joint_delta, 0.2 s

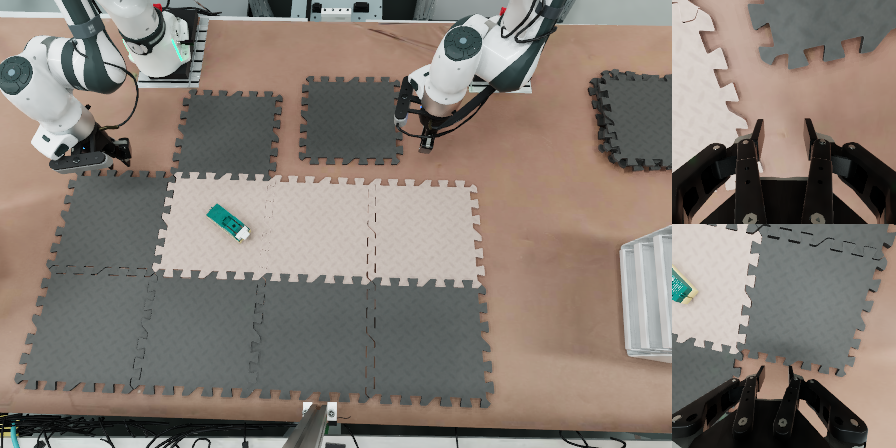R joints -19 -4 16 -157 5 153 -18, 391 -543 100, -1 1 -100, 17 -98 -2, 42. L joints -23 -1 -16 -155 -1 155 63, 318 260 96, 1 0 -100, -98 21 -1, 42. Camera 872 45 1041, -32 -2 -95, -2 100 -1

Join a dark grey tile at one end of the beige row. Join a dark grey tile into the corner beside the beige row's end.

R536499531495510515477501 L523467539465457494674499
